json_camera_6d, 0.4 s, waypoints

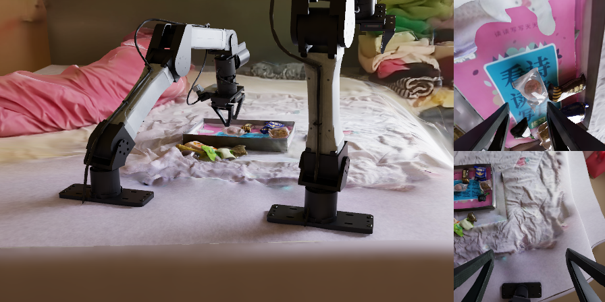R 294 -233 1130, 14 70 70, 96 7 -27, 98. L 10 -97 1527, 9 88 47, 44 -46 77, 49. Camera 420, 0 -96 -29
{"right": {"position": [0.294, -0.233, 1.130], "rotation": [0.238, -0.709, 0.664, 0.961, 0.072, -0.268], "gripper": 0.098}, "left": {"position": [0.010, -0.097, 1.527], "rotation": [-0.894, -0.133, 0.427, 0.438, -0.456, 0.775], "gripper": 0.049}}

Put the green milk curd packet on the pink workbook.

{"right": {"position": [0.294, -0.233, 1.130], "rotation": [0.238, -0.710, 0.663, 0.961, 0.072, -0.268], "gripper": 0.098}, "left": {"position": [0.011, -0.120, 1.471], "rotation": [-0.398, -0.313, 0.862, 0.909, -0.262, 0.325], "gripper": 0.060}}
